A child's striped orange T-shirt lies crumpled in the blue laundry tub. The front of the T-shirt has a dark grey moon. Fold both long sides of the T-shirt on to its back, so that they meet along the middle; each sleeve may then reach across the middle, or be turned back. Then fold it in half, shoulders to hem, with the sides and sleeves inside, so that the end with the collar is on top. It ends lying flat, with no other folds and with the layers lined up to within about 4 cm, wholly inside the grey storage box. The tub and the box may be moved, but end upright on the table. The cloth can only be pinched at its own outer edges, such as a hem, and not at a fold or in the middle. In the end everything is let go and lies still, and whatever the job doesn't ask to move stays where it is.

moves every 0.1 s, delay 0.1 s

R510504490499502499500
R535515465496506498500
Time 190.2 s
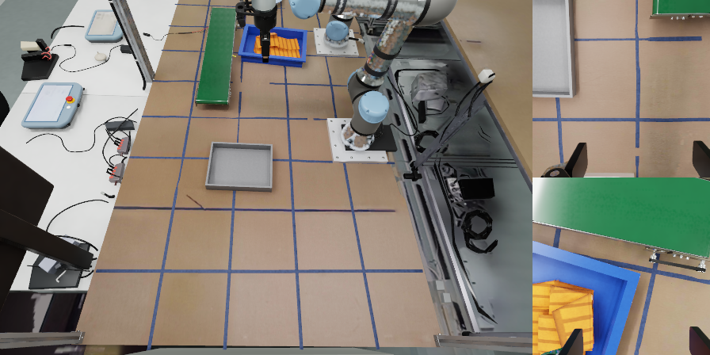C560 R490692640491599509479489597088 L505666470504600501499499600088

R568529436493512496500
R599543413491517494500
R586538426493515495500
R592543427493516494500
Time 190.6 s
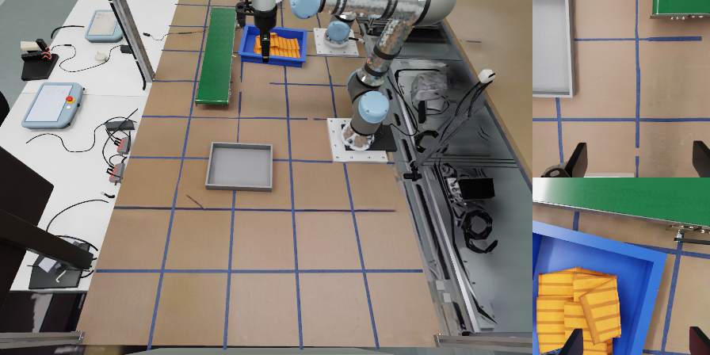C560 R503698628494600505487494599088 L505666470504600501499499600088

R577537443495513495500
R557528459496510496500
R537518474498506497500
R520510486499504498500
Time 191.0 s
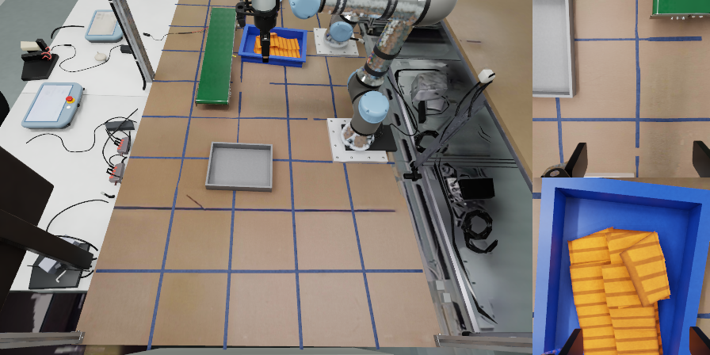C560 R523708613499600501499499600088 L505666470504600501499499600088

R510505493
R505502497
R502500498
hold
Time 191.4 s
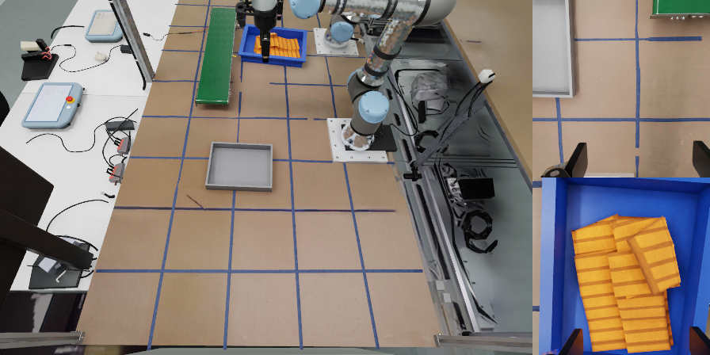C560 R526709611501600500501500600088 L505666470504600501499499600088

hold
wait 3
L499501498
L498504491502501497500
L496509481504502493500
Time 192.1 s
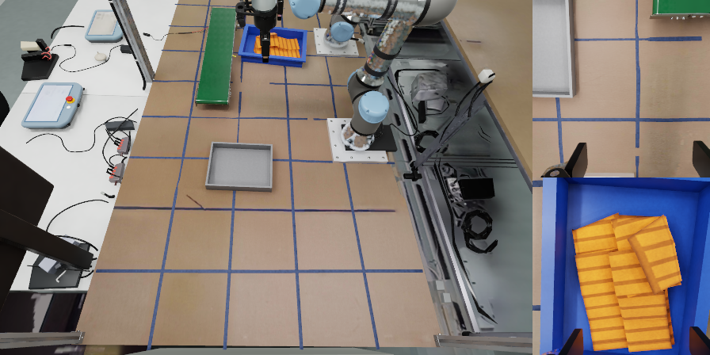C560 R526709611501600500501500600088 L504666470504600501499499600088

L494514469507503489500
L492518456511504485500
L492521444516505482500
L493524433521505480500
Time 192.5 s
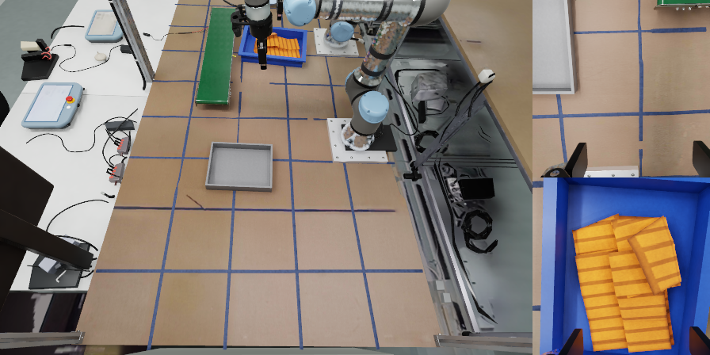C560 R526709611500600500501500600088 L503670462514599507501493600088

L495524423527504480500
L498524415532503482500
L501521408537501485500
L504519403541498489500
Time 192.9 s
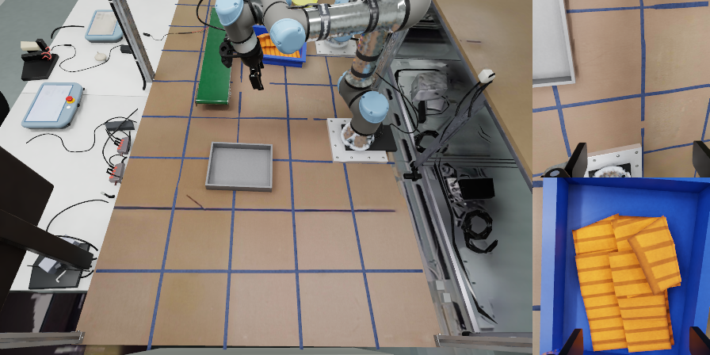C560 R526709611501600500501500600088 L502676443531591528501470595088

L507515400544495494500
L510511398546492499500
L513508398546489504500
L515505399545487509500
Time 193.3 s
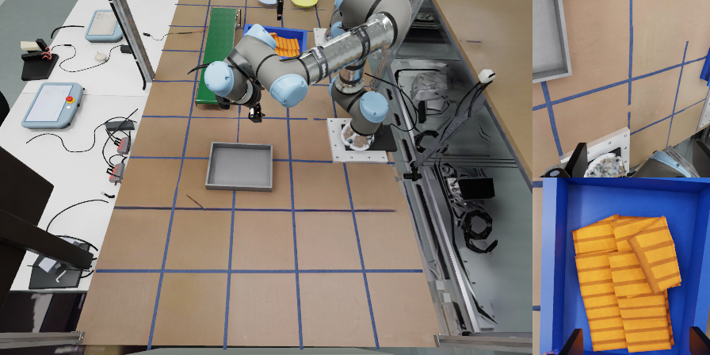C560 R526709611500600500501500600088 L504680419534572560495438578088

L517503402542484512500
L519501407537483515500
L520500414532482516500
L519499425527483515500
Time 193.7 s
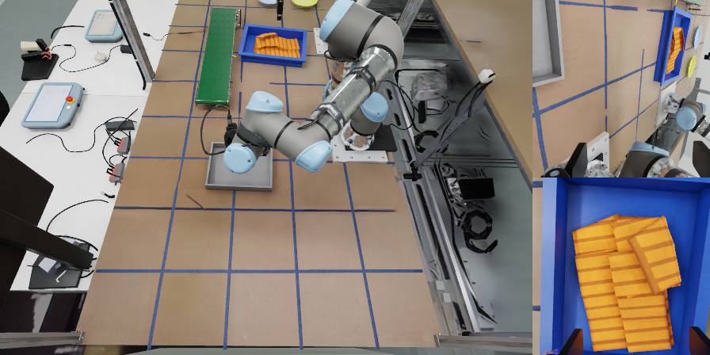C560 R526709611500600500501500600088 L508680396518550585494414552088

L517499438521485514500
L513499454515489510500
L508499470509493507500
L505499483505496504500
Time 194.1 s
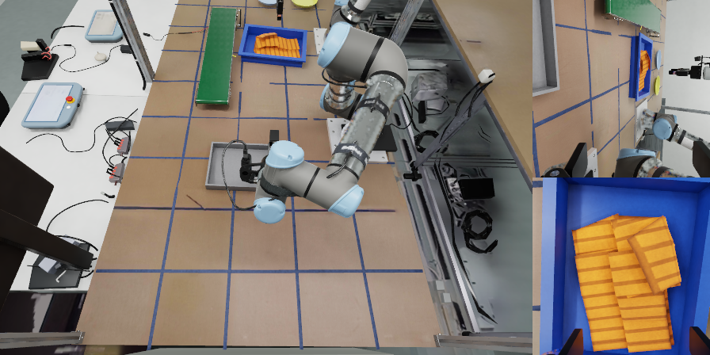C560 R526709611501600500501500600088 L512680383505537593498407537088

L502499491502498502500
L501500496
L500500498
hold
